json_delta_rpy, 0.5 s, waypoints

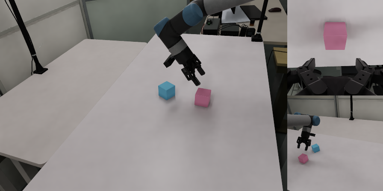R 532 126 131, -61 -1 -79, 0 -100 1, 84. Camera 371 958 647, 39 -71 -58, -90 -43 -8

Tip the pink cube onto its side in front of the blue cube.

{"done": true}
